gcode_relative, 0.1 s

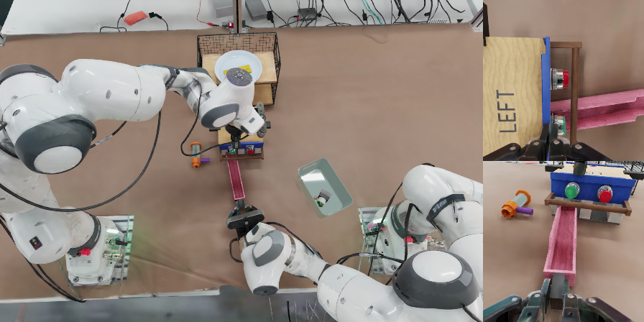R 97 15 18, 84 13 -52, 19 -98 6, 15. L 302 31 115, -3 5 -100, -100 -5 3, 0. Camera -185 17 1055, 40 -1 -91, -4 -100 -1

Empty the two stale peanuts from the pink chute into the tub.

T1 G91 G1 X-0.4 Y-3.0 Z0.1 A0.0 B0.0 C0.0 S0.4
T2 G91 G1 X0.0 Y0.0 Z0.0 A0.0 B0.0 C0.0 S0.0
